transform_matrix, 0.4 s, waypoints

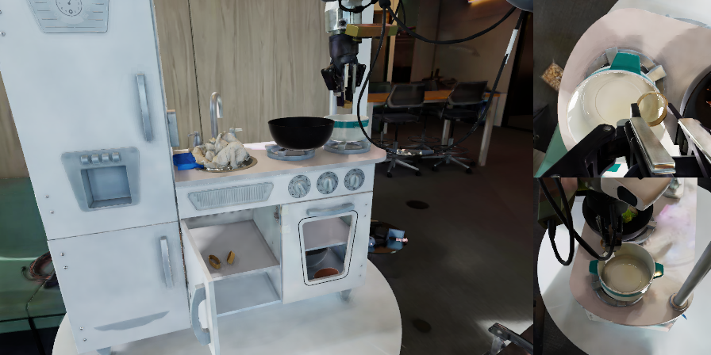R 653 -51 586, -3 -7 -100, -4 100 -6, 28. Camera 1 543 669, 83 -45 -32, -48 -87 -3
matrix: -0.998 -0.043 -0.035 0.653 -0.041 0.997 -0.066 -0.051 0.038 -0.065 -0.997 0.586; gripper: 0.028

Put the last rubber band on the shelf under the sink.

matrix: -0.923 0.314 0.222 0.530 0.302 0.949 -0.087 0.094 -0.238 -0.013 -0.971 0.567; gripper: 0.000
